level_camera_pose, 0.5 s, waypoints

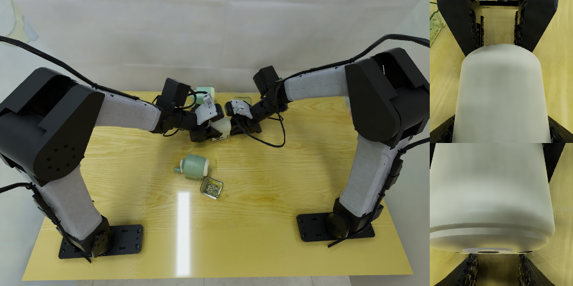R 74 595 365, -70 70 -14, -19 1 98, 32. L 22 567 351, 79 59 16, 20 0 -98, 49. Camera 609, 2 89 46, 100 -3 0
R518649341430570486481501598032 L506642338579559516520500402049

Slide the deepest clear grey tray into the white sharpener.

R528644340428569495493501600072 L506642338579559516520500402045
